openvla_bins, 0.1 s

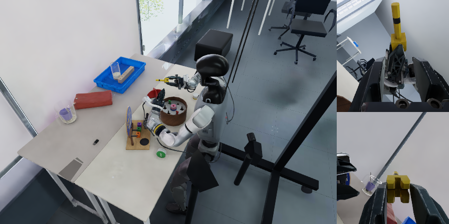R -6 -180 1219, -89 -7 -46, -2 -98 18, 23. L -36 -121 1199, 28 -92 28, 35 -17 -92, 30. Camera 966, 1 -71 -70

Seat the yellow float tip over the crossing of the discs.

131 130 130 129 124 129 0 128 128 128 128 128 128 95
